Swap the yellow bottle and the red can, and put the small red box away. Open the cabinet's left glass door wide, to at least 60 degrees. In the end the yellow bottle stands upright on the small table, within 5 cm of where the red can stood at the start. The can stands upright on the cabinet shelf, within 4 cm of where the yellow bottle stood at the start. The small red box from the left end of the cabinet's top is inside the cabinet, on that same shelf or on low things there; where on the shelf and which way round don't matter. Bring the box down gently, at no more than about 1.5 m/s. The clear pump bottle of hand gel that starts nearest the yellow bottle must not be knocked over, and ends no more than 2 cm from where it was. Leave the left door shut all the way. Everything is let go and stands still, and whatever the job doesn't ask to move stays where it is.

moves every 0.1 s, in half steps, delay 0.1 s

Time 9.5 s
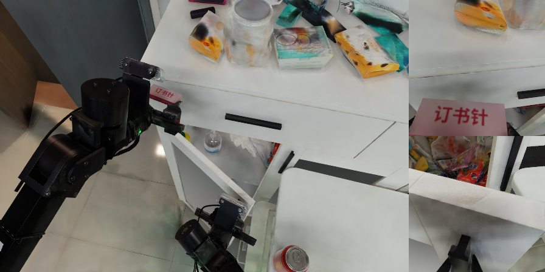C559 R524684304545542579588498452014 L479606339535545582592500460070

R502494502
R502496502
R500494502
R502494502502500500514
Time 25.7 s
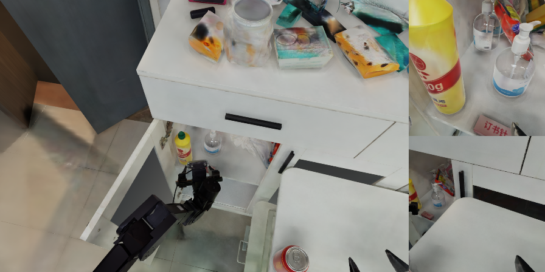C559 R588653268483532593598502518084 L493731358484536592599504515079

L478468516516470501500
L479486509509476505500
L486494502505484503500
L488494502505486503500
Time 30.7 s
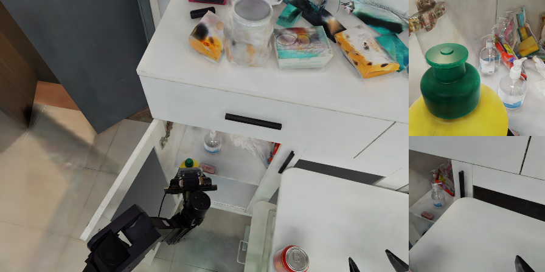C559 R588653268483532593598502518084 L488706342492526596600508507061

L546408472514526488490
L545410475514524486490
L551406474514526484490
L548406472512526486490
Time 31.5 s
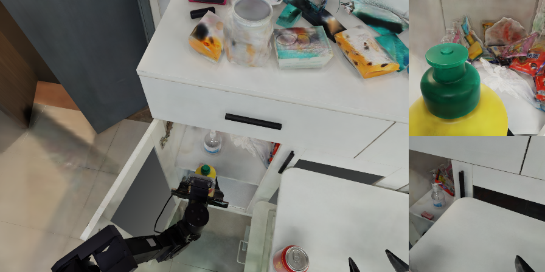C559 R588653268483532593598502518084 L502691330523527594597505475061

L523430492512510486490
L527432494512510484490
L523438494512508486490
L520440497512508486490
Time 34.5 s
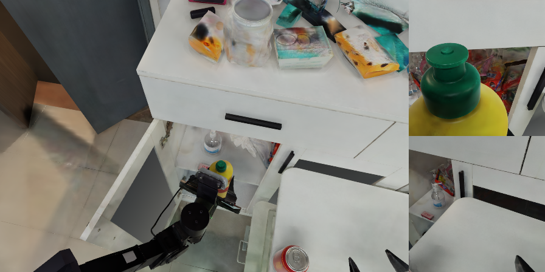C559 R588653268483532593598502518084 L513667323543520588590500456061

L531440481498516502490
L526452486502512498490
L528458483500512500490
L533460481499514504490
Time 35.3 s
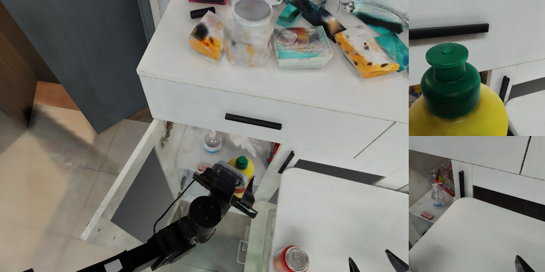C559 R588653268483532593598502518084 L525649316557521579581500441061

L547488478498516502490
L555494479498516502490
L569494473500520502490
L576496470500524500490
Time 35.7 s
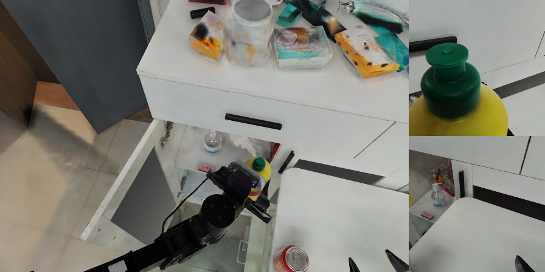C559 R588653268483532593598502518084 L534644313564522573575500434061

L578502470500522500490
L575506472500520500490
L573508472500520502490
L573506472500522500490
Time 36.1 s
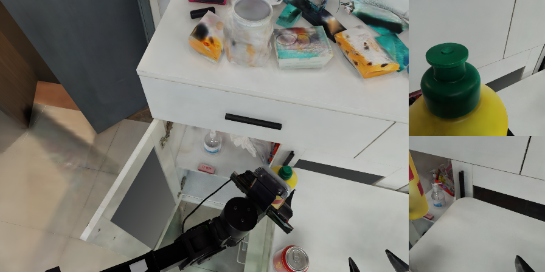C559 R588653268483532593598502518084 L548645307574522564566500425061

L573502472500522500490
L575502472500520500490
L571510473500520500490
L567520473500518500490
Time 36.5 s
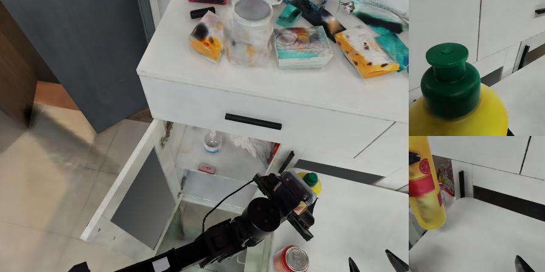C559 R588653268483532593598502518084 L562645303580522555557500418061

L545538487500512500490
L526550496502506500490
L512538502
L506526501
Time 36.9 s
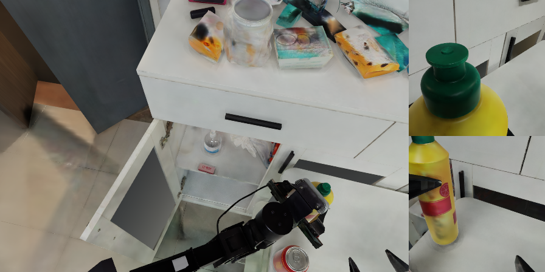C559 R588653268483532593598502518084 L569653301584524550551500414061

L502512502501502496527
L502510500500502498527
L502520498499502504520
L499544496494502513500
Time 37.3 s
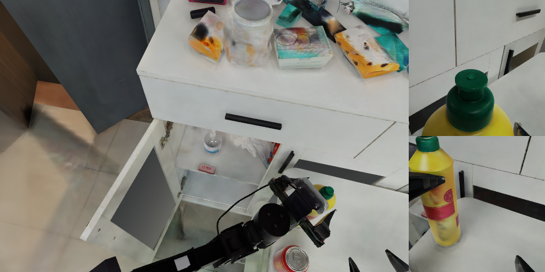C559 R588653268483532593598502518084 L570649301585515550551499414085

L497550496494502515500
L497552496492502515500
L497546496494502513500
L477528483495500509500
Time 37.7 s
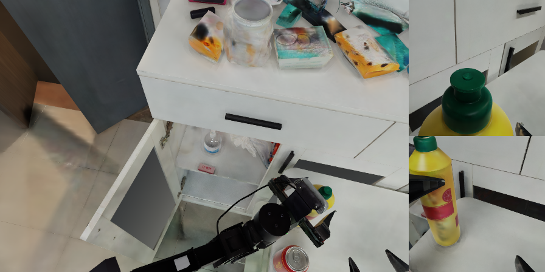C559 R588653268483532593598502518084 L569651301585518550551500414087

L455510473
L444482466
L445462462
L452480455500502500500
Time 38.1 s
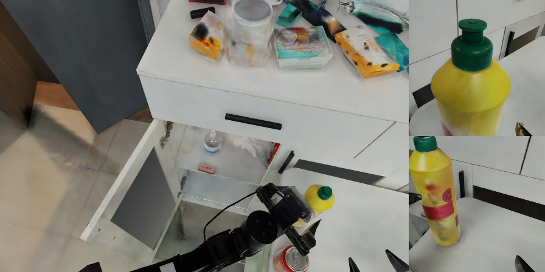C559 R588653268483532593598502518084 L561653296584523549551500414087

L456500450497504507500
L461512445496504511500
L465520443494504513500
L466526440492506515500
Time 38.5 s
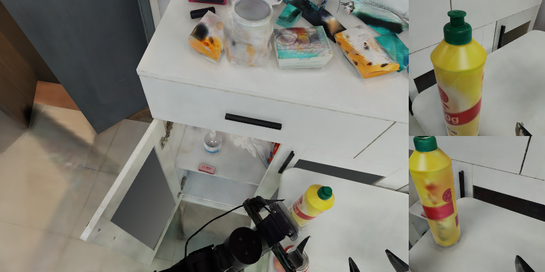C559 R588653268483532593598502518084 L553653286584526547548501412087

L466528440492506515500
L467528442492504513500
L467528442492504513500
L478518465493502509500
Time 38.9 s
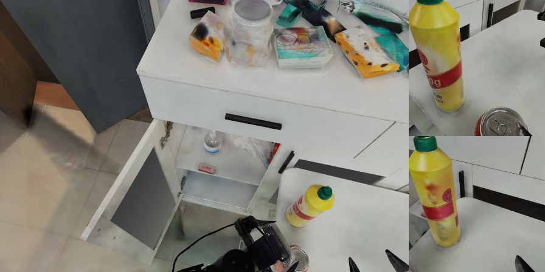C559 R588653268483532593598502518084 L546657275584536542544501410087

L481516469495500509500
L479518467496500511500
L478520463496502511500
L484514478497502507500
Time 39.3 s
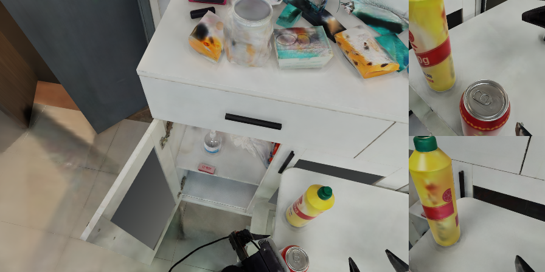C559 R588653268483532593598502518084 L543660268582542539542501409087

L487512484497500507500
L487510484497500505500
L487512480497500505500
L489512483497500505500
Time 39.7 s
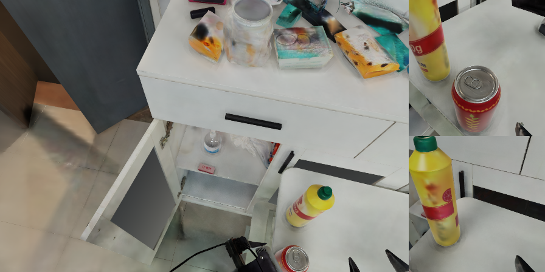C559 R588653268483532593598502518084 L541661264582545537541501409087

L490510485497500507500
L490508487
L490510487
L490510489499500504500
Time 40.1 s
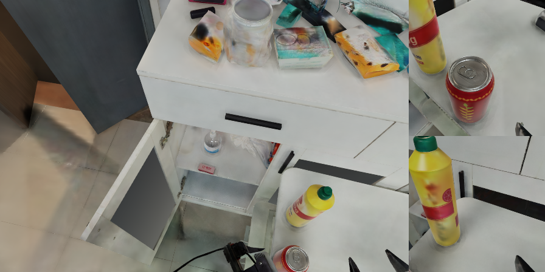C559 R588653268483532593598502518084 L539662261581547536540500409087

L493506493
L495502497
L498504498
L498504498
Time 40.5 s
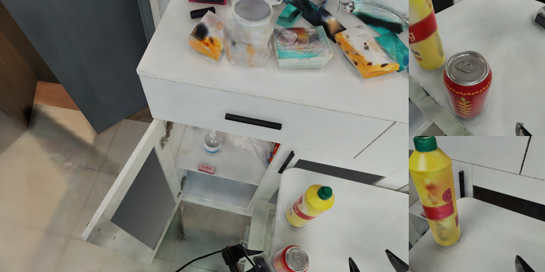C559 R588653268483532593598502518084 L538663260580548535540501408087

L498504498
L498504498
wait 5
L522510511
L546522521
L561530527
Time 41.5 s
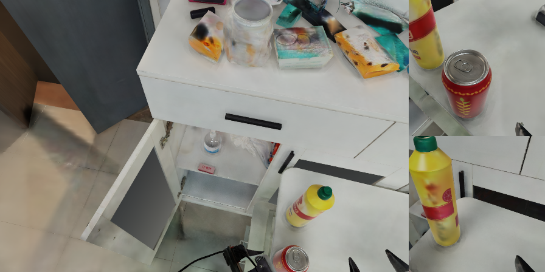C559 R588653268483532593598502518084 L541665261580549536541501409087

L563526529
L563522527
L561522525
L546516519
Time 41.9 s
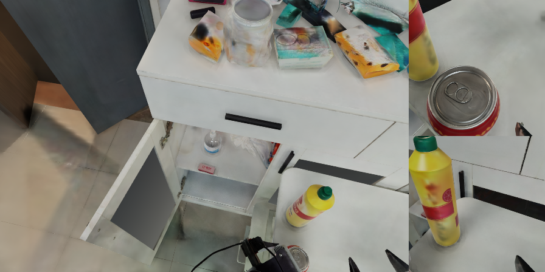C559 R588653268483532593598502518084 L552672266579550536541500409087

L532510513
L519500507501502496463
L511498504502502498463
L509496503502502498476
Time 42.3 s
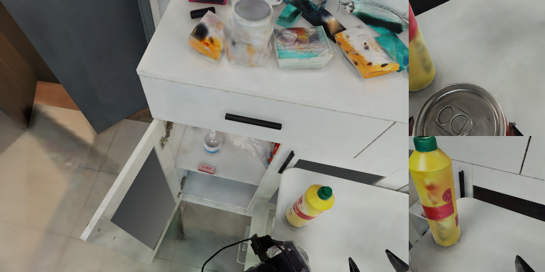C559 R588653268483532593598502518084 L556674268579550536541500409070

L507496503502500498485
L505496503500500498485
L505496503500500498485
L499466506
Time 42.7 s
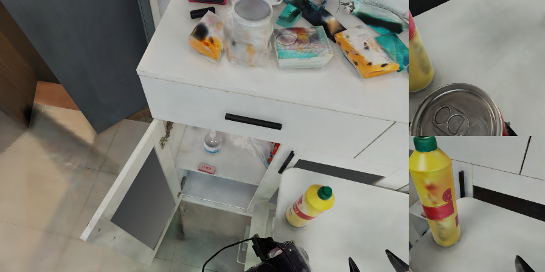C559 R588653268483532593598502518084 L557674268579549536541500409066

L495436507
L495438507
L481438521503494491490
L465444536502488490490
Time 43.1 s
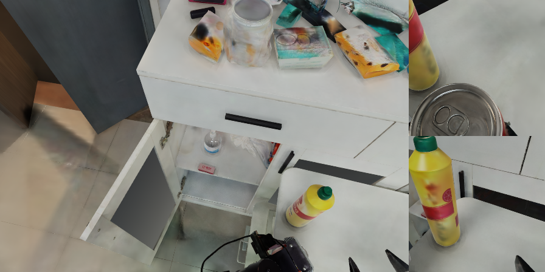C559 R588653268483532593598502518084 L555670270577553535541500409066

L453460548503484491490
L448470557505482491490
L448476557505482491490
L450472554504482489490
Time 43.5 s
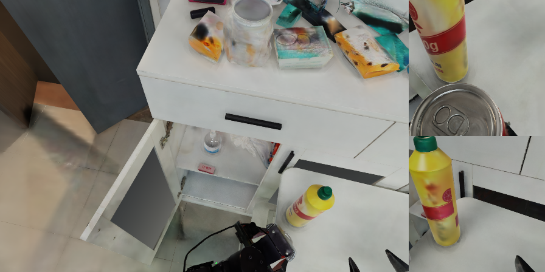C559 R588653268483532593598502518084 L545669278573553542549502413066

L452468554504480487490
L454470554504480487490
L454478556504480489490
L454482556504480489490
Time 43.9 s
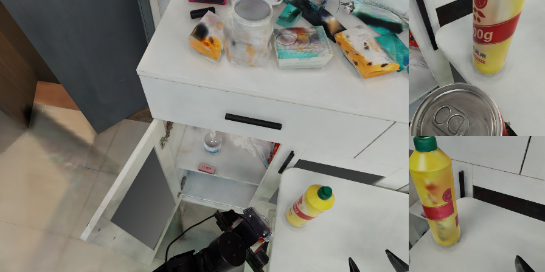C559 R588653268483532593598502518084 L534670287568553550558502419066

L454488558504476489490
L458492557506476489490
L460498557506476489490
L462502557506474489490
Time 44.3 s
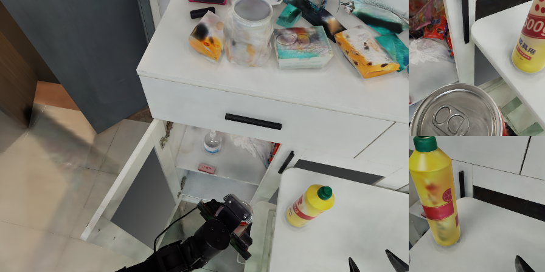C559 R588653268483532593598502518084 L524674297560553559569502428066

L466510556506474489490
L468520556507472491490
L470524553505472491490
L472524555507472491490
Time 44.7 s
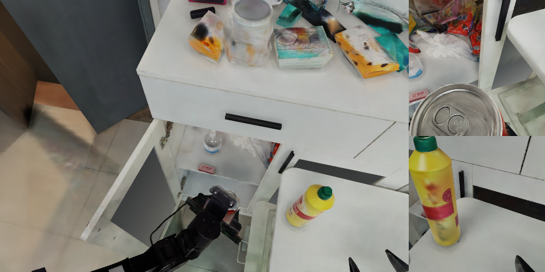C559 R588653268483532593598502518084 L517681306551553568579502439066

L472524555507472491490
L470524555507472493490
L468524556507472493490
L468524556507470493490
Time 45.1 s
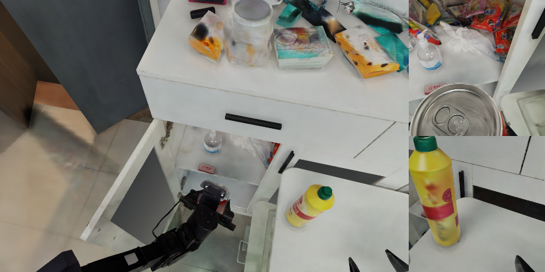C559 R588653268483532593598502518084 L510690315539553575588503452066

L468524556509470491490
L470522555509470491490
L471520557509470491490
L469522558509470493490
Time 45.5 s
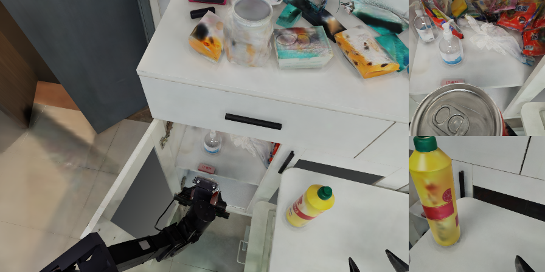C559 R588653268483532593598502518084 L504700323526553581594503467066

L469524558509470493490
L469526558509470494490
R483496509500504500500 L471524557509470494490
R469490519502508500500 L471524557509470494490
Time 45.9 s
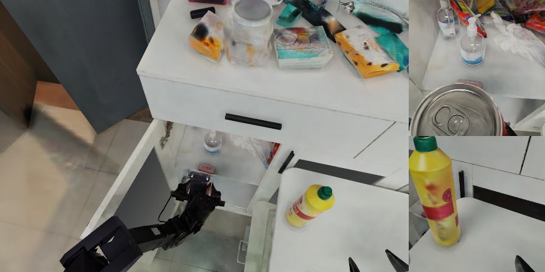C559 R588652268483532593598502518084 L498710332513552584598503483066

R463488524502514500500 L471526557509470494490
R468490525500518502500 L471528559509470494490
R470492525500518502500 L473528559508470497490
R471492525500518502500 L472528557508470497490
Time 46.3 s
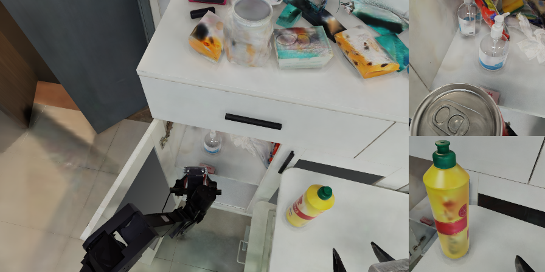C559 R579650272487531594599499514084 L493719342500551586600503498066

R473492522500518502500 L474528551506472499490
R479490520500516502500 L475524544506476499490
R486490514502514502500 L477516536506478499490
R497490509502510500500 L484500525508484499490
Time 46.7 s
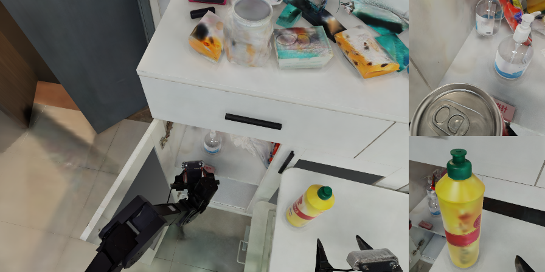C559 R572649276493532594600500507084 L490728350489551585599502511066

R497490509502510500500 L487494520508486501490
R493490509502508500500 L487494522508486501490
R493490509504508499500 L485496521506486501490
R497488509504508499500 L483496519506486501490
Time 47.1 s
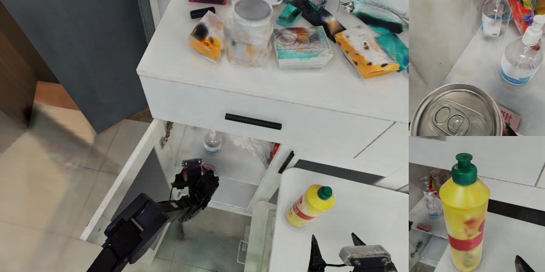C559 R570649277497532595600499504084 L489731354485551585599502516066

R497488509504506501500 L484494517506486501490
R497490507502506502500 L486494516506488501490
R497490507502506500500 L486492516506488501490
R497490507504506499500 L486492516506488501490
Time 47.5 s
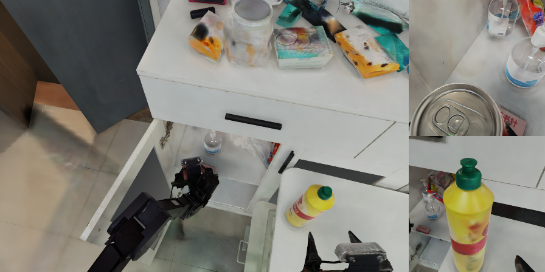C559 R568648278498532595600499502084 L488733356482551584598502519066

R501492504504506499500 L488488512506490501490
R503492504 L489484508506492501490
R504496501 L491482507508492501490
R504496501 L491482507508492501490
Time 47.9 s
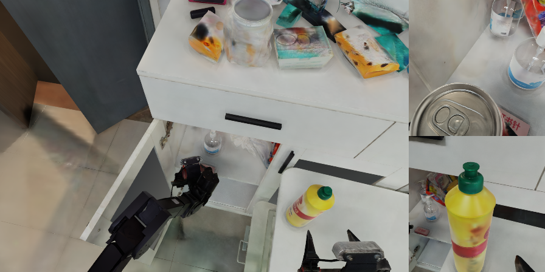C559 R567647279500532595600499501084 L487734357481551584598502521066

R504496501 L491482507508492501490
R504496501 L491480507508492501490
R502498502 L495482507506494501490
L499486506
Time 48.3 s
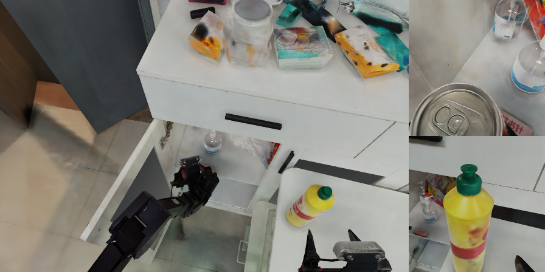C559 R568647279501531595600499500084 L486733357478550584597503523066

L499490504
L498494500
L500496500
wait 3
R501510520 L498508527
R500520540 L494520554
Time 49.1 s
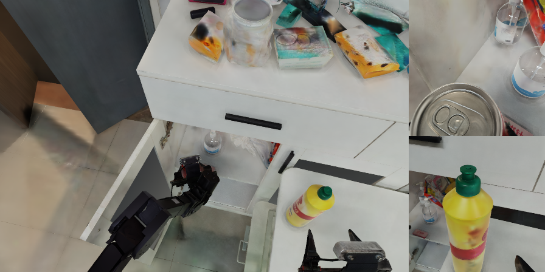C559 R568647280501531595600499499084 L486732358477548585597502525066

R500524551 L488534569
R500520551 L486548563492504503490
R500514553 L493552558492506503490
R500516553 L499550557494506501490
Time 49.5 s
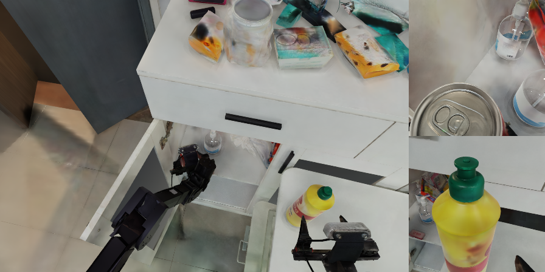C559 R568653289501532595600499499084 L484735372476546585596500527066

R500512551 L501556544494506501490
R500504549 L501564530492506503490
R500494536 L502558512492506503490
R500492526 L504548501494506501490
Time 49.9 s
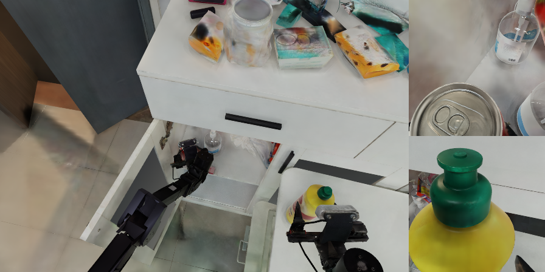C559 R568658298502533594600499499084 L483743380476547585596501527066

R500492514502498502461 L506526499496504501514
R499494506502498502461 L508514501498504498513
R498492502502498500475 L508512499498504498510
R498494502502498500485 L505526491492506501500
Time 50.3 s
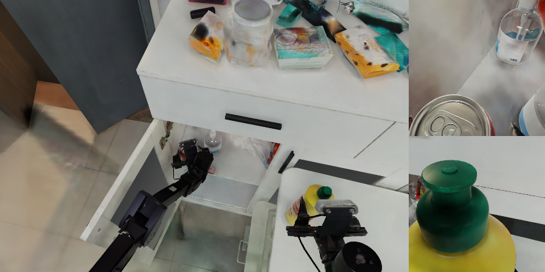C559 R568657300502532595600499498061 L483744382476545586596500528077

R498494502502498500485 L504530489490506502500
R498494502502498500485 L504530489490506502500
R498494502 L504528489492506501500
R498474498 L509508466492506501500
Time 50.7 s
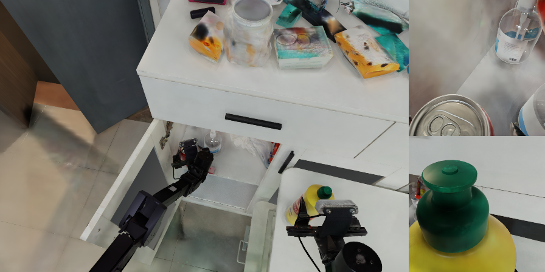C559 R568657300502532595600499499061 L483745382476546585596500527078

R497454494 L514484445494504501500
R494440487 L525450441
R494426487508498501490 L530426445509500494500
R493430483514498500490 L516428449508500497495
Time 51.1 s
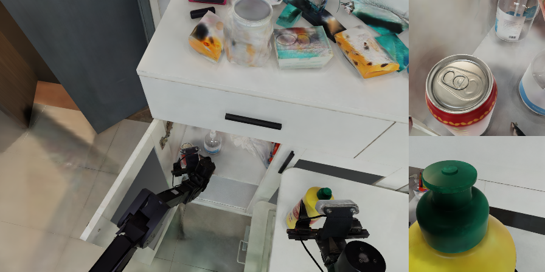C559 R567656297500538592600499500061 L486743370478551583597504523078

R493442479516496499490 L505432453504502497495
R490456475514496500490 L500432460
R488468474512496500490 L499426466504504497492
R488470474510496500490 L498426464504506497492
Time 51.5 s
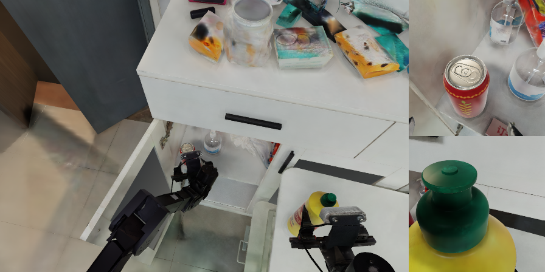C559 R566651292498537593600500502061 L487732361481550584598503521072

R490470475512496500490 L500426464502508498495
R494468485512496500490 L503448477502506498500
R492470485512496500490 L502450475502508498491
R491470479512496500490 L499444466500510500492
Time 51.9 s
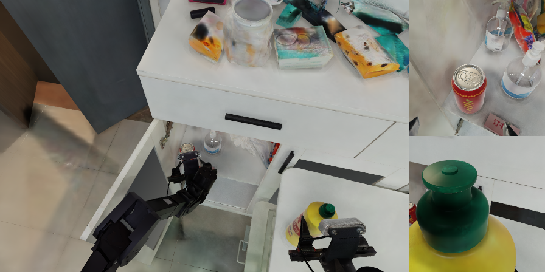C559 R564651287495537593600500505061 L487720355484550585598501517064

R488468476514496500490 L502428463500510500495
R492470485514496500490 L504444475502508498500
R494470485512498500490 L500452472498508500492
R493470479512498500490 L496450464496508503492
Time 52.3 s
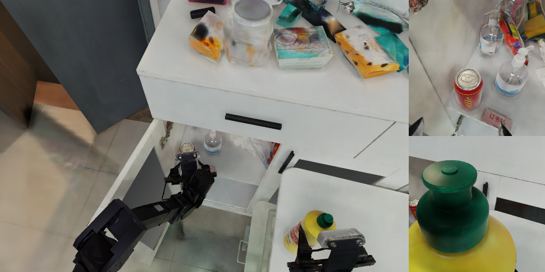C559 R562651283492537593600500508061 L487709349489550586599501512057

R490470475512496500490 L498432462498508500495
R496472485512498500490 L502452471500508500500
R496472485512498500490 L497458470498508500492
R491472479512496500490 L492452465496510503492
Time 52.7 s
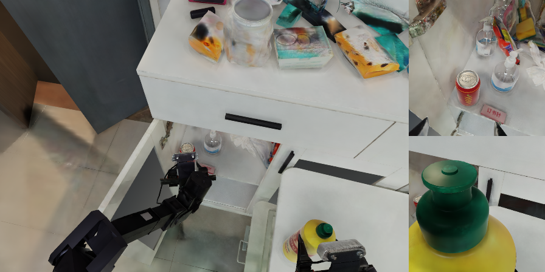C559 R560651278490537592599500510061 L486698343494550586600500507049

R490472475512496500490 L492432463496512501495
R494472485512498500490 L496454474498510500500
R496474485512498500490 L490460475494510503489
R495472481512498500490 L481454471492514503489
